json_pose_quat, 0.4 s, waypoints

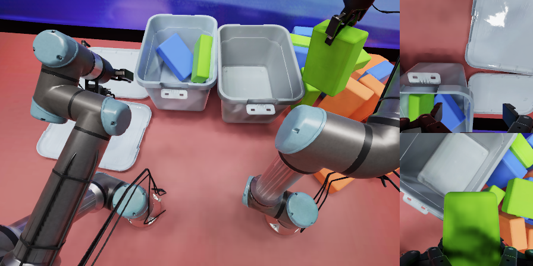R 496 -371 529, 1 -7 -100, 58 -81 6, 68. L 371 365 428, 51 -1 -86, 1 100 -1, 88. Camera -134 49 999, 47 2 -88, 5 -100 0
{"right": {"position": [0.496, -0.371, 0.529], "rotation": [0.035, 0.951, 0.307, -0.006], "gripper": 0.068}, "left": {"position": [0.371, 0.365, 0.428], "rotation": [0.265, 0.004, 0.964, -0.006], "gripper": 0.088}}

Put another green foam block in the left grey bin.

{"right": {"position": [0.551, -0.180, 0.565], "rotation": [-0.002, 0.977, 0.211, 0.044], "gripper": 0.028}}
